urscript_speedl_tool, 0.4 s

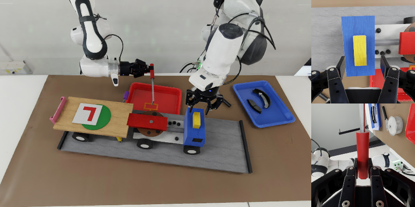R -5 664 702, 98 14 15, -16 97 16, 20. L 196 614 407, -7 99 -15, -99 -5 15, 62. Camera 907, 3 81 58, 100 -3 0

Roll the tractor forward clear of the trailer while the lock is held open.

speedl(in_tool([0.000, 0.000, 0.000, 0.00, 0.00, 0.00]), a=5) # right
rq_move(255) # right
speedl(in_tool([0.000, -0.002, 0.001, 0.02, 0.00, 0.01]), a=5) # left
rq_move(74) # left
